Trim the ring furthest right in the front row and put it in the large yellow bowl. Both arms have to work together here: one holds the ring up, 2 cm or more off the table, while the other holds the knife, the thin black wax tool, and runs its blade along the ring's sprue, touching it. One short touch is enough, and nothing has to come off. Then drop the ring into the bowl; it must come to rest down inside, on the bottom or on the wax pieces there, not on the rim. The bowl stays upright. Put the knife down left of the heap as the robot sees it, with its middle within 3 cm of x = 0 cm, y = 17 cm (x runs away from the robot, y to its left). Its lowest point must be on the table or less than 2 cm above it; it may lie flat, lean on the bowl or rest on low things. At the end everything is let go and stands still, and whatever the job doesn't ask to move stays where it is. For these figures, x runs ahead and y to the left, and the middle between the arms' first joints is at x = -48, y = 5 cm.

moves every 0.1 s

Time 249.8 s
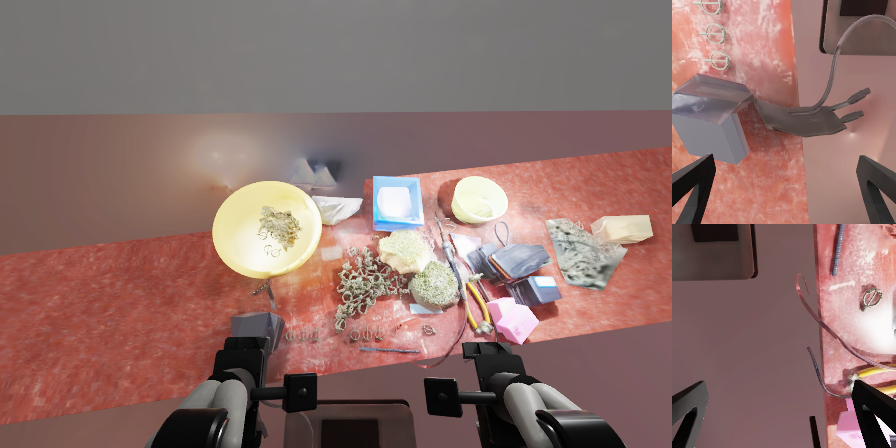C562 R558629240502600500502500600089e612541188 L465627242500600504501504400089e413541188

R502501498500500500481 L510501503500502500489
R504500497501500500480 L523500507500505500489
R505501495501501500470 L534501509500506500484
R505502492500500500481 L538500512501505499490
R505503491500500500492e498487495 L538500513501505499495e520507530
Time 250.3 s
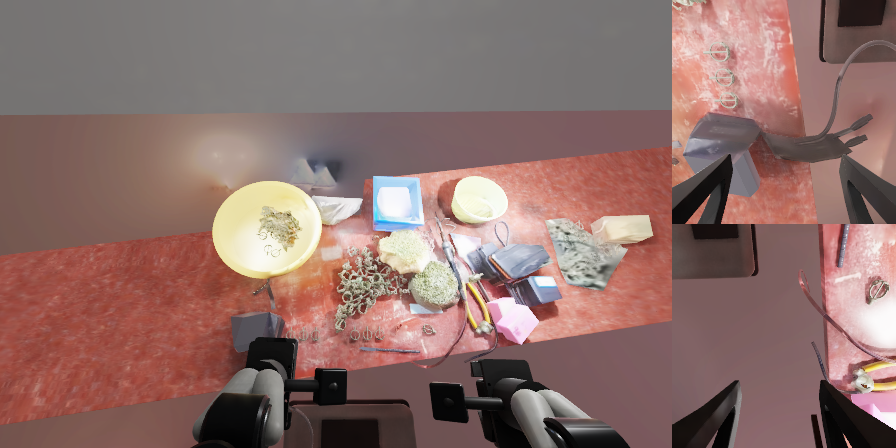C562 R560630237502600499503501600048e613539186 L477629245500600501494501400068e417547197

R505502492500500500481e497485494 L537501511500505500489e523505530
R508497500502500500481 L537498513502505500489
R506496503504500500491 L538498513502505500495
R508500497502501499491 L537500512501504500489
R505501494501500500491 L538501511501504500489
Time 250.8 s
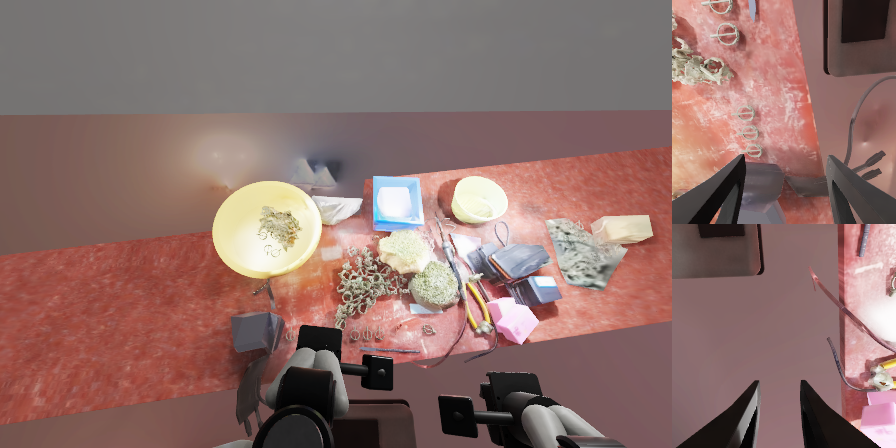C562 R563630233501600499504501600022e613535183 L494631251500600501488501401048e429552210

R505501493501500500495e497488494 L537500510500505500495
R506500494e497487494 L537500510500505500489
R507498499 L537501511501505500489
R506497502 L537501509501505500495
R507500497501501500500 L537501509501505500500
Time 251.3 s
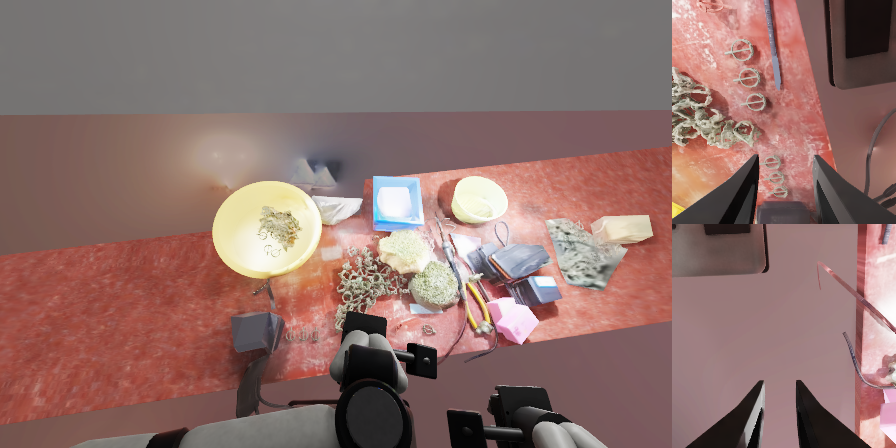C562 R566632229501600499504501600019e612531180 L511633255500600500481500402034e442556219

R506500495 L538502510501505500500
R505500495e497490493 L537502509500505500500
R504501494e496489494 L538503508500505499500
R506498501 L539505509500506499500
R503497504503500500500 L538505508500506499500
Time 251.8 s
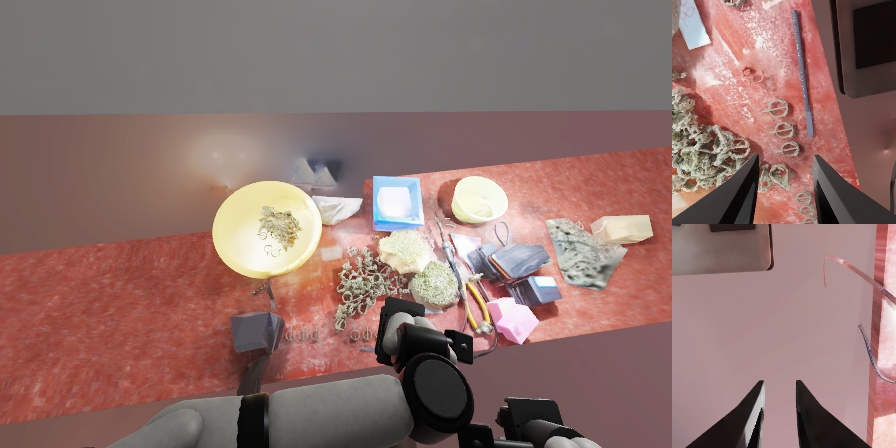C562 R568633225501600498505502600019e612528177 L527636261499600500475500403034e458559225

R502498502 L538508506500505499500
R502499501 L539510506500505499500
L537510506500505499500
L536511505500505499500
Re496493501 L532512505500505499500
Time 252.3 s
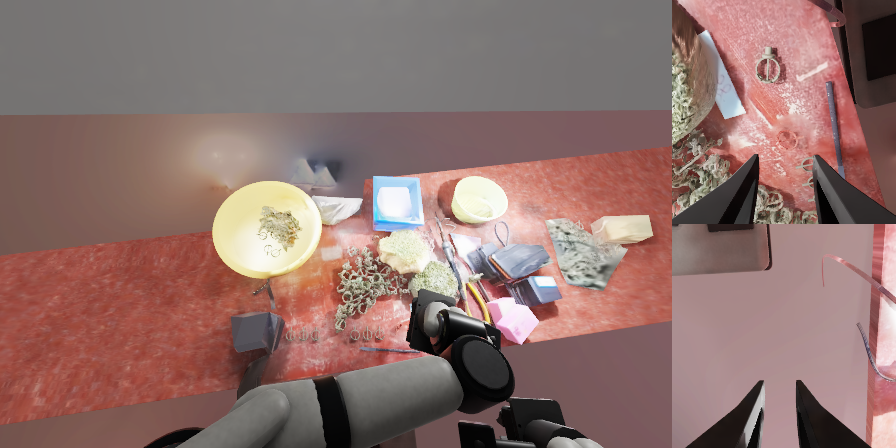C562 R568633225501600498506502600019e612528176 L542643266499600500469500405034e473564226

Re495492502 L528511503499505499500
R501497507 L524507502500504499500
R499498505 L517502501
L511504500
L507507501500503499500
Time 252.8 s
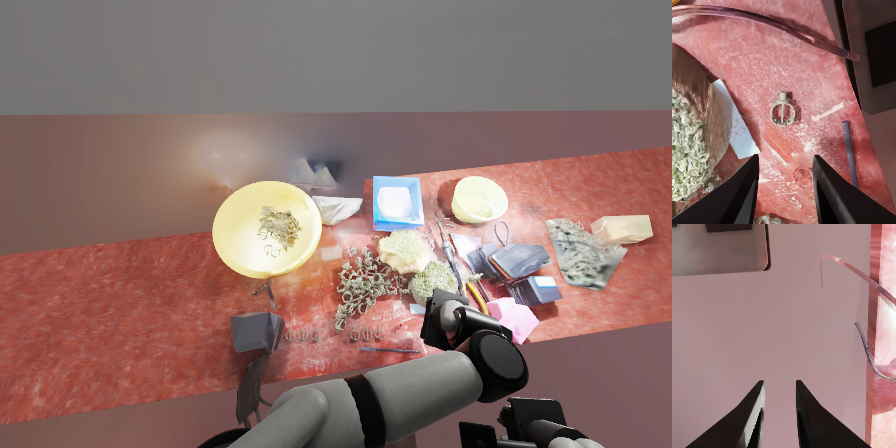C562 R568632226501600500505500600019e611526177 L549648267499600499465499406034e481567226

L506509501
L506506502
L508503501501502499500
Re496494502 L507502502501503499500
Re496494502 L507502502502503499500
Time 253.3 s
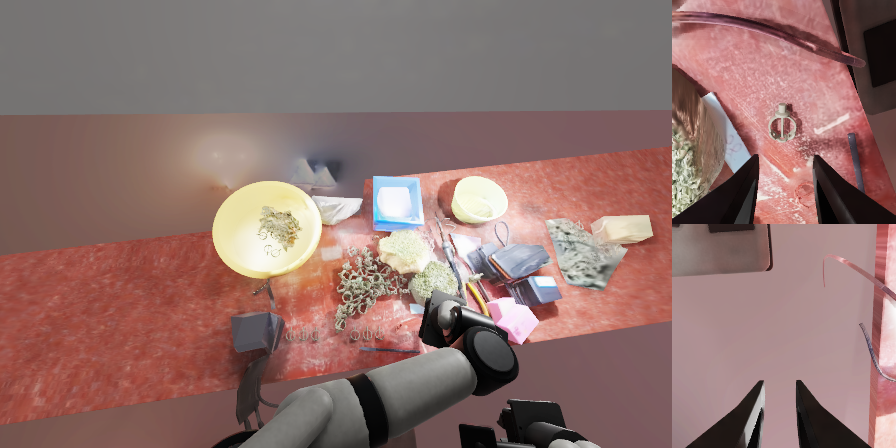C562 R569633225501600498506502600019e610525177 L550652267499600497463497407034e483569225

R500498504 L506502502
R500498503 L506502502
L506501502
L505499502
L505498502
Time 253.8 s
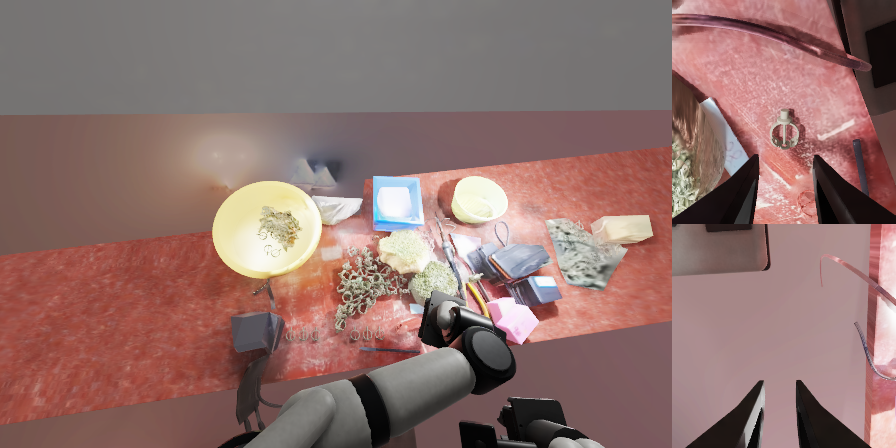C562 R569632226501600500505500600019e610525177 L550653267499600498463497407034e483570225

L505497502
L505497502
L505497502
L504498501
L502499501
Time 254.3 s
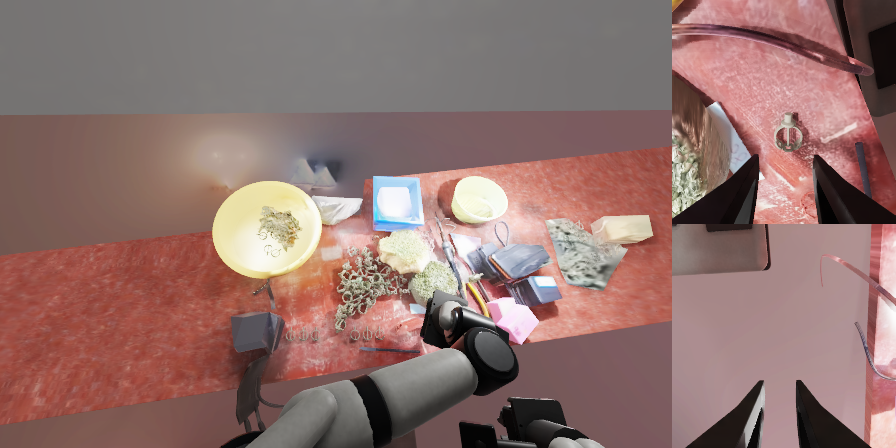C562 R569632226501600500505500600019e609525177 L551653267500600499462499407034e484570225

hold
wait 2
L501502500
L501504499
L501506498
L500507497
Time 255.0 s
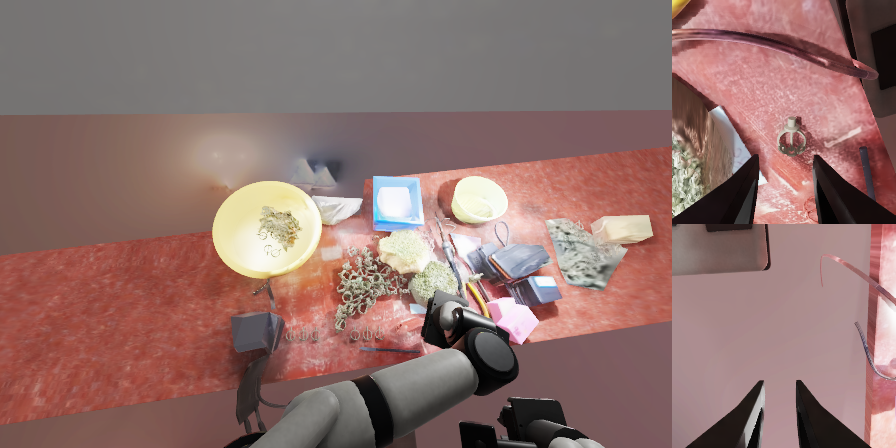C562 R569632226501600500505500600019e609525177 L552654268500600500462500408034e484570224

L500508497
L500507497499501500500
L500507498
L500507499
L500507499
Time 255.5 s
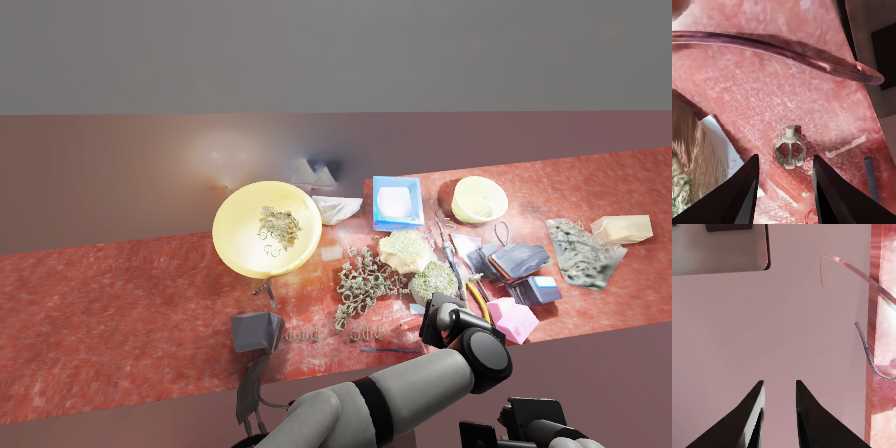C562 R569632226501600500505500600019e609525177 L552657267500600499461499408034e485572224

L501506498
L500506498
L500507498
L500508499
L500507498
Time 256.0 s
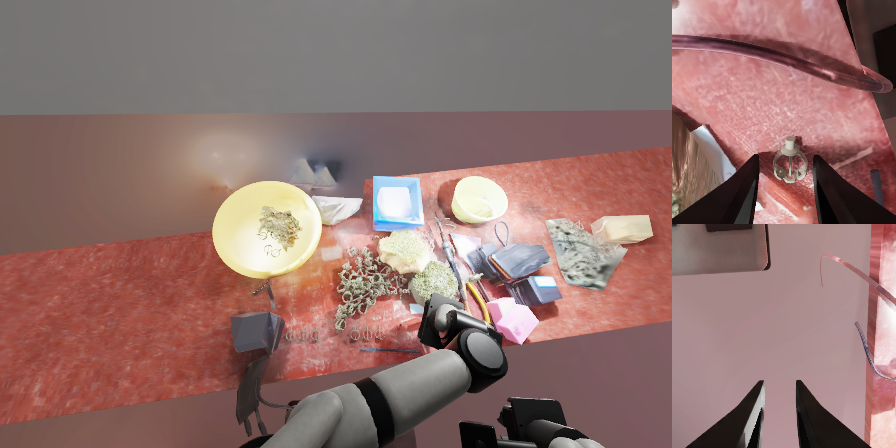C562 R569632226501600500505500600019e609525177 L552659267500600499461499408034e486573223

L500506498
L500500500
hold
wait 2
L500502499500500500495
L500502499500500500495
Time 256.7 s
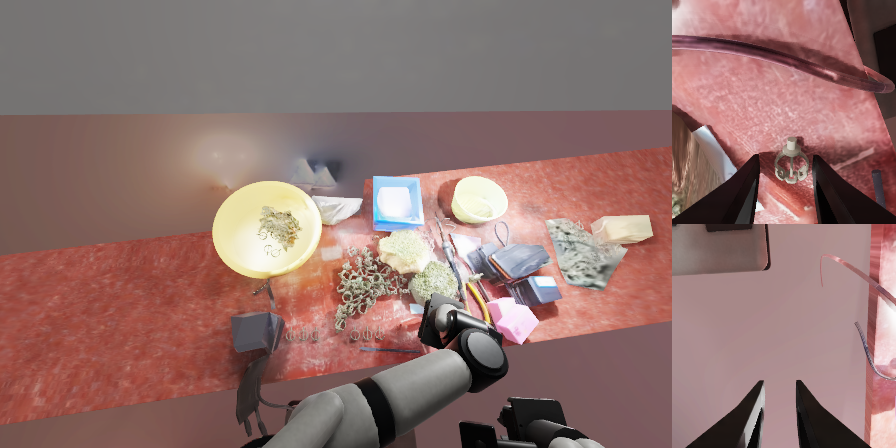C562 R569632226501600500505500600019e609525177 L552659267500600499461499408032e486573223

L500502499500500500490
L499502499500500500490
L500502500500500500490
L500502500500500500490
L500502500500500500490
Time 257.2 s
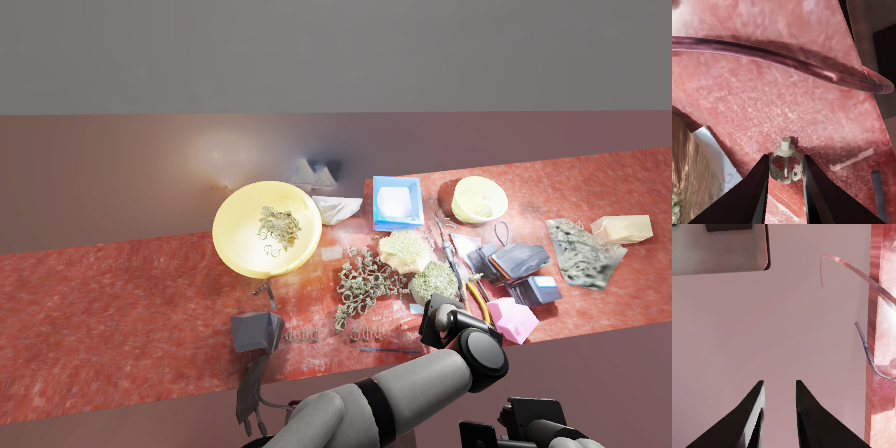C562 R569632226501600500505500600019e609525177 L552659267500600499461499408021e486573223

L500502500500500500495
L499502500500500500495
L499502500500500500495
L500491500500500498505
L500481500500499497500
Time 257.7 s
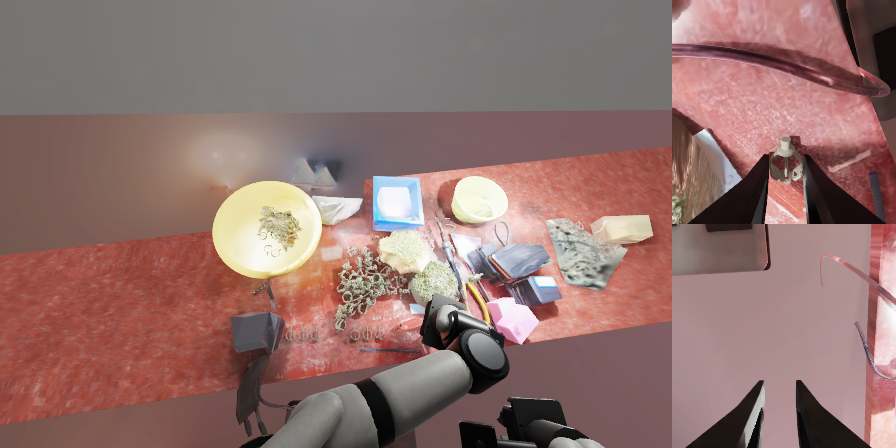C562 R569632226501600500505500600019e609525177 L553658266502600499460500408021e484573223

L495470499498497492500
L487464503497494489500
L481471505498493491500
L471481503498493491500
L467483499497494489500
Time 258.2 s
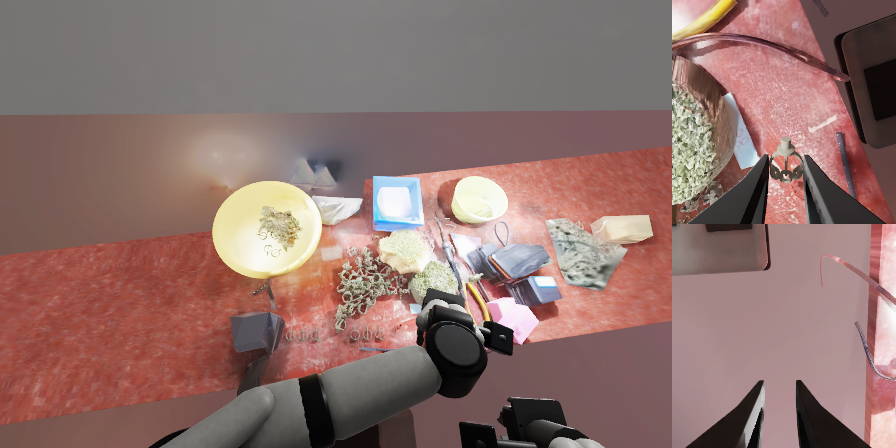C562 R569632226501600500505500600019e609525177 L549643266522597496467504406021e466571224

L464487500496494490500
L462493499496495490500
Re496495502 L463495495496495488500
Re496495502 L464495495496495489500
R494500508 L462497496496495490500
